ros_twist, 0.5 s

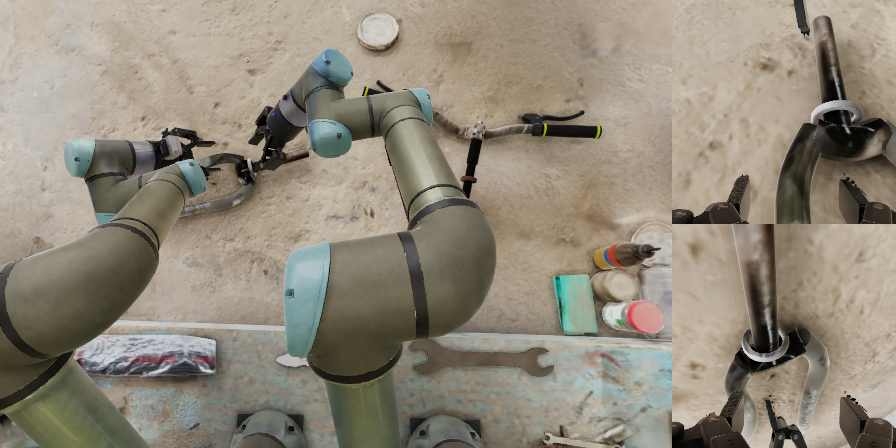R 632 240 120, -29 64 -71, -95 -24 18, 68. L 648 366 61, 28 -57 -77, -95 -27 -14, 64. Camera 304 -3 1027, 18 6 -98, 1 -100 -5

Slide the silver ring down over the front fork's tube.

right_twist: {linear: {x: 0.010, y: -0.017, z: 0.053}, angular: {x: 0.00, y: 0.00, z: 0.00}}
right_gripper: {position: 0.068}
left_twist: {linear: {x: -0.004, y: 0.015, z: 0.075}, angular: {x: 0.00, y: -0.01, z: 0.00}}
left_gripper: {position: 0.063}
